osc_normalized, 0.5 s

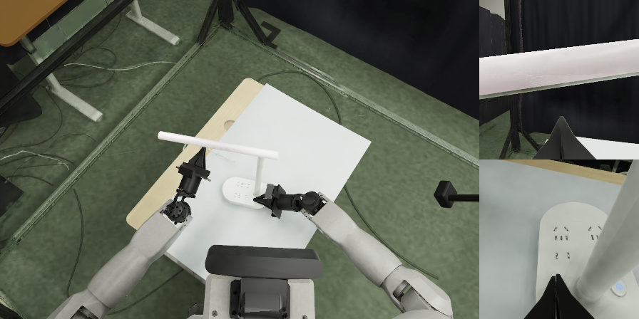R 497 -17 47, 19 87 -45, 98 -21 1, 1. L 573 157 297, 89 -33 31, -34 -94 -1, 0. Camera 27 35 1374, 43 1 -90, 4 -100 1

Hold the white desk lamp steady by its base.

[0.024, -0.285, 0.479, 0.334, -0.049, 0.025, -0.18, 0.000, 0.000, 0.000, 0.000, 0.000, 0.000, 1.00]
